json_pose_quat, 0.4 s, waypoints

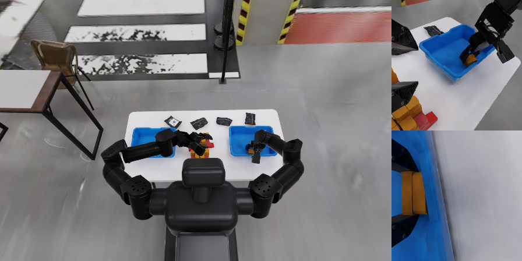R 490 -381 20, 25 -5 -97, 20 98 1, 62. L 423 -53 270, 28 -64 -72, -57 49 -66, 47. Camera -197 2 1437, 52 2 -86, 0 -100 -2
{"right": {"position": [0.490, -0.381, 0.020], "rotation": [0.129, 0.101, 0.986, -0.010], "gripper": 0.062}, "left": {"position": [0.423, -0.053, 0.270], "rotation": [0.013, -0.338, 0.863, -0.375], "gripper": 0.047}}

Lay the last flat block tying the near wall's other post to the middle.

{"right": {"position": [0.490, -0.381, 0.035], "gripper": 0.021}, "left": {"position": [0.423, -0.053, 0.269], "rotation": [0.013, -0.340, 0.862, -0.375], "gripper": 0.046}}
